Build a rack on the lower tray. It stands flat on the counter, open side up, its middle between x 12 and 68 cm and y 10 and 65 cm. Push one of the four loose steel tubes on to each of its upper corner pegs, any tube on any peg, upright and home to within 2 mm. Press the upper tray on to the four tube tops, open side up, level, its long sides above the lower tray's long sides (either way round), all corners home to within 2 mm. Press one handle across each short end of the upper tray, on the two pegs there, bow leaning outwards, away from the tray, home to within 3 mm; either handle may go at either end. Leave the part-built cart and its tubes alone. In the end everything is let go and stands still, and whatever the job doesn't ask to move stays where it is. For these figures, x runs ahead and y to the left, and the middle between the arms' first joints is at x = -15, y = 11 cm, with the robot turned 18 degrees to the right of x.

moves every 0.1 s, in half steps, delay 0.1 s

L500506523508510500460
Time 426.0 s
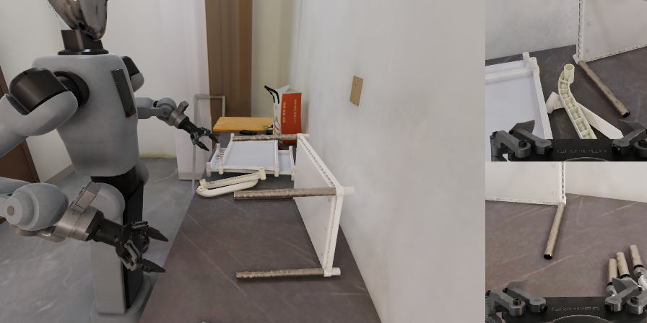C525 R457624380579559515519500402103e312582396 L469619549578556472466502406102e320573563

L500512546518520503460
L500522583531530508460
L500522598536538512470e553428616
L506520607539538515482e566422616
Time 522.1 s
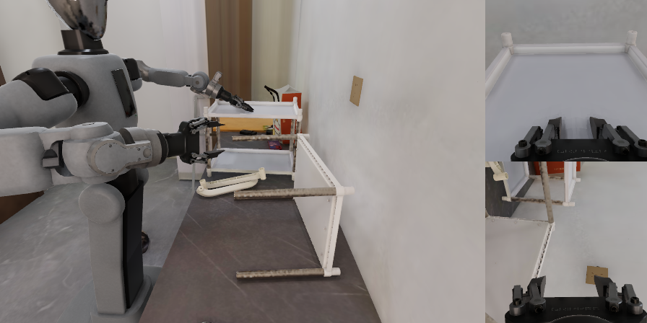C525 R490558411566515574503402517061e352547334 L514585592589545490489500401036e357538607

L484542504e491514495
L484540504
L482546505500498506500
L482546505500498506500
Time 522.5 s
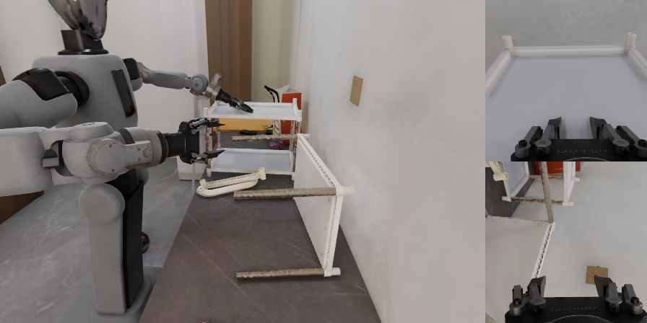C525 R490558411566515574503402517061e352547334 L514586592590543490489500401036e356540606

L480546505500500508500
L480546505501500511500
L479550507501498511500
L478554506501498511500
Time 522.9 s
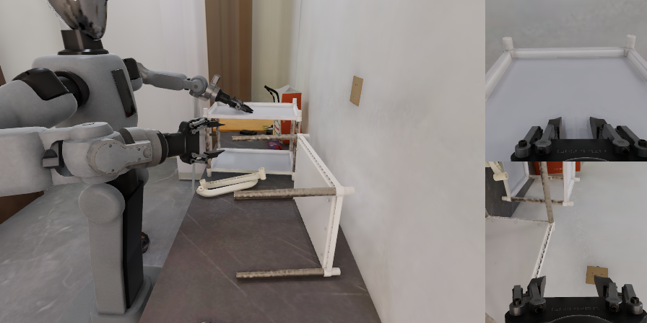C525 R490558411566515574503402517061e352547334 L514586592590541490489500401036e355540606

L476560506501498513500
L476562506500500515500
L476562506500500515500
L476560506500498515500e497506497
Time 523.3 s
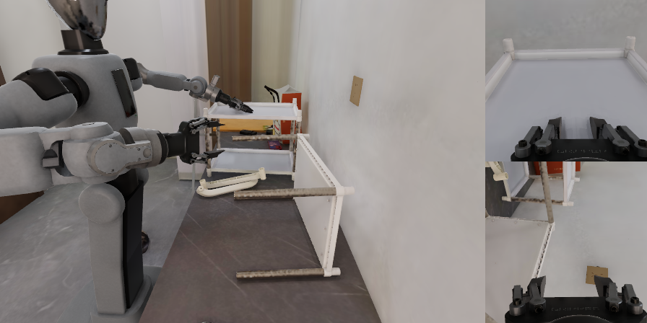C525 R490558411566515574503402517061e352547334 L514586592591540490489500401036e355540606

L476560506500498515500e497506497
L476560506502498515500
L476560506502500517500
L476562506500500516500
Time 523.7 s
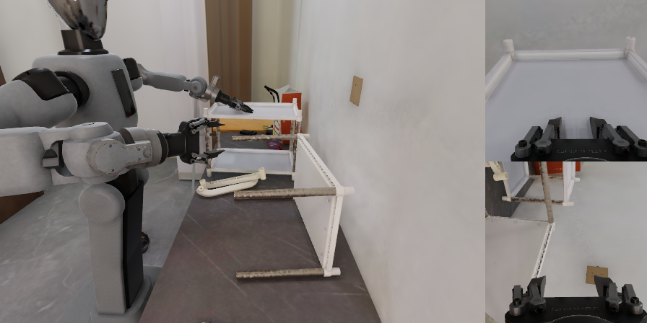C525 R490558411566515574503402517061e352547334 L514586592591540490489500401036e355541606

L476562506500498516500
L476560506500498516500
L476560506502498515500
L476560506502500515500
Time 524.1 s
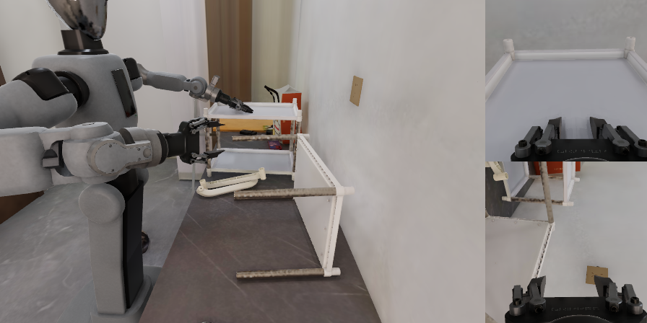C525 R490558411566515574503402517061e352547334 L514586592591540490489500401036e355541606

L476560506500500516500
L476562506500498516500
L475562508500498516500
L476560506500498516500
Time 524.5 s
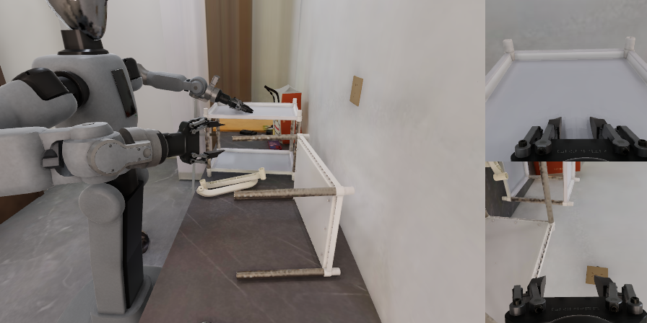C525 R490558411566515574503402517061e352547334 L514586592591540490489500401036e355541606

L476560506500500516500
L480548505502500515500
L484534506502498515500
L490520506500498515500
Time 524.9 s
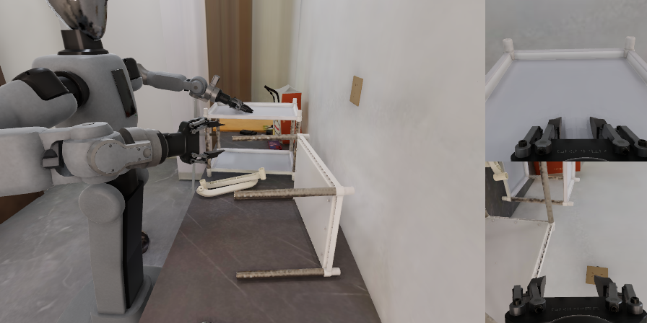C525 R490558411566515574503402517061e352547334 L514586592591541490489500401036e355541606

L495508505501500513500
L501496504502500509500
L505484504
L505464504
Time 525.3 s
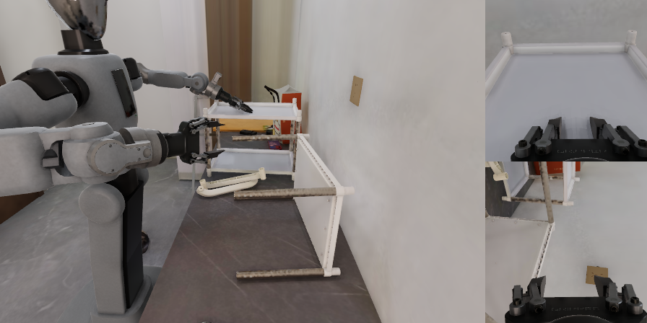C525 R490558411566515574503402517061e352547334 L513586592588547490489500401036e356541606

L505446505
L507422483497500489500e490490497
L504410462491502481500e485492494
L502442424491506481500
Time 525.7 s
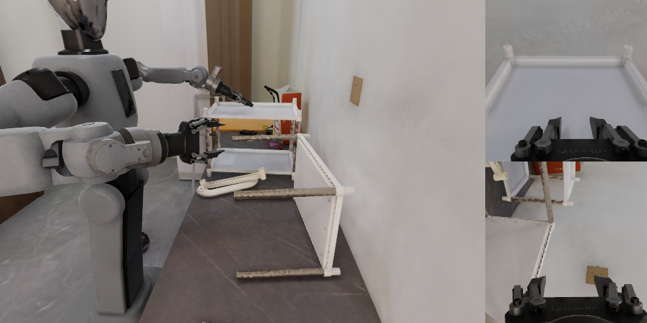C525 R490558411566515574503402517061e352547334 L513576590589544489489497401036e356540606

L503472399488508482500
L502494378489512487500
L503500383491510489500
L504506381492510492510
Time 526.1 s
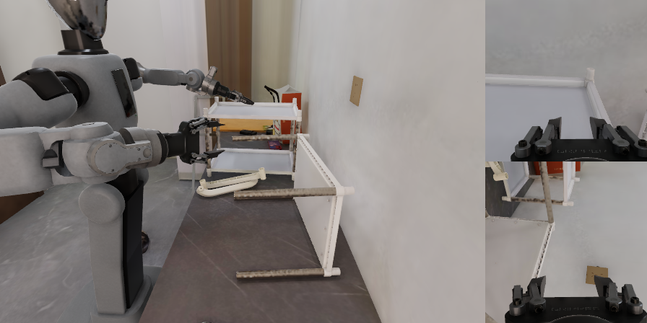C525 R490558411566515574503402517061e352547334 L514572570592534481484491402036e356540606

L501510382493510494510
L497516383493510496507
L494522386494510498500
L482538393496508501500
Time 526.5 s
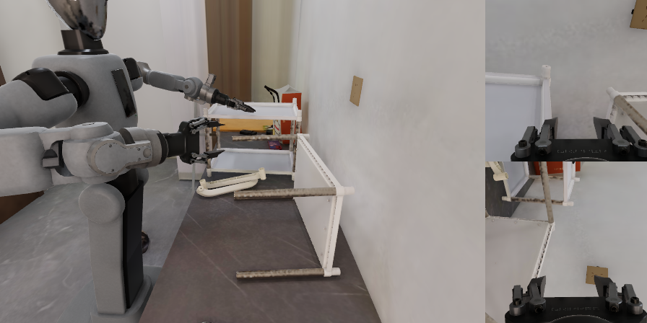C525 R490558411566515574503402517061e352547334 L514576547592530474477486404046e364539609

L473548401496508501500
L457566422495506503500
L449576444493504502500
L442588470493504502500e508498502
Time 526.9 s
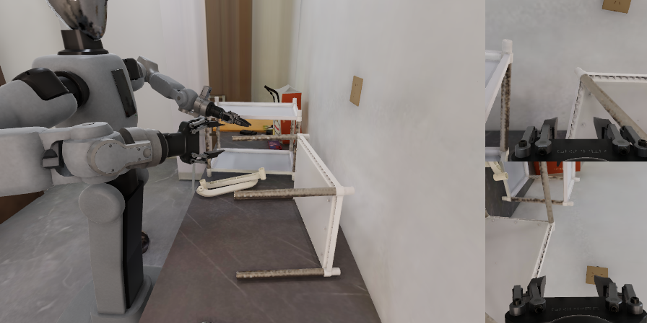C525 R490558411566515574503402517061e352547334 L507588529590529469474482405046e374536611

L439592489495502503500e498504499
L439590510
L439588518499498504500
L437592524500494508500
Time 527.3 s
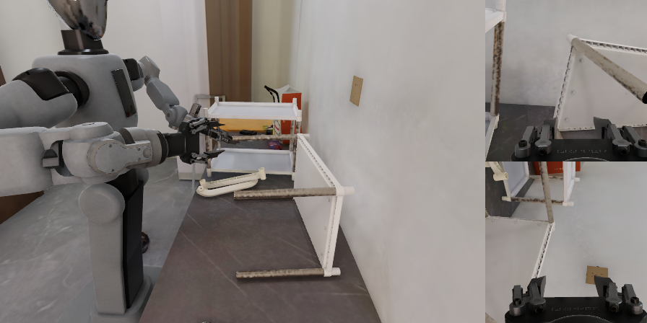C525 R490558411566515574503402517061e352547334 L494607527589530467473478406046e375536612

L437590526500492506500e502510501
L435590526504492509500e502518501
L439588533505488512500
L446586529505484512500
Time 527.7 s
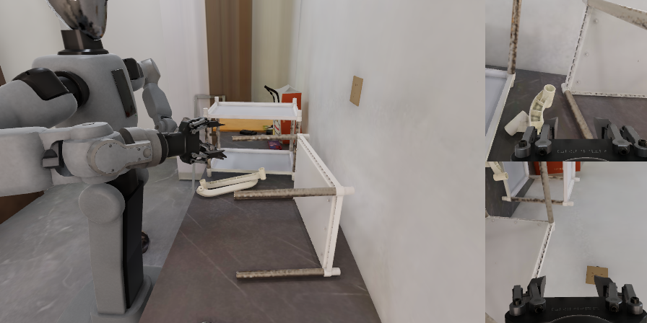C525 R490558411566515574503402517061e352547334 L479626532589537473480477405046e375538611

L451592528507482512500e448570486
L475596522509476511500e370626460
L500600521509468511500
L535560508505482504500
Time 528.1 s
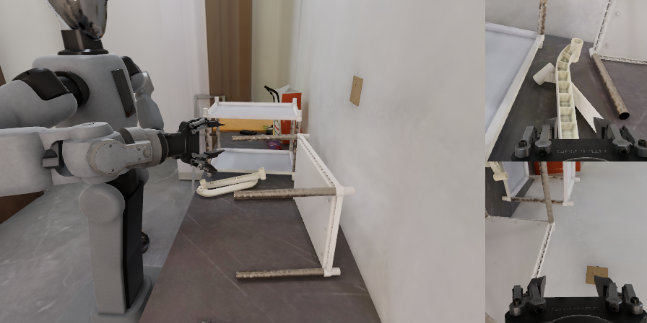C525 R490558411566515574503402517061e352547334 L470646536588547489497481402046e367552608

L549532503500494500500
L546514506
L534510505e496532484
L519504505e492518490
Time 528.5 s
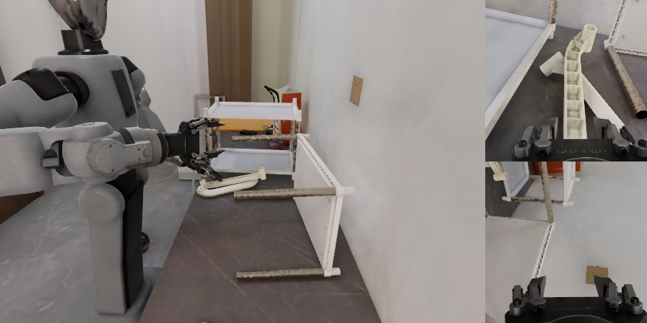C525 R490558411566515574503402517061e352547334 L477654536587549493503482402046e362566602

L514496508
L511494507
L509494505
L509494505
L509494505
L509494505
L509494505
L507494506
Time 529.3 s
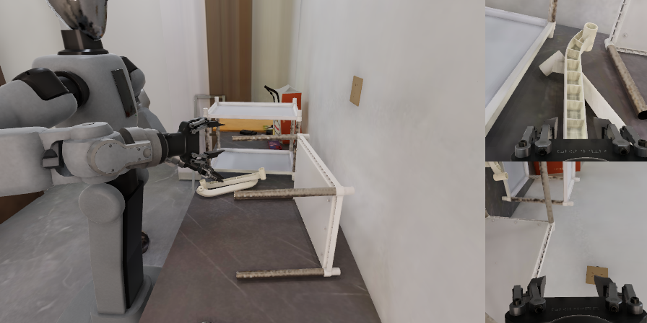C525 R490558411566515574503402517061e352547334 L478654536587549494503482402046e361568601

L505496504
hold
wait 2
L515506500
L525514499
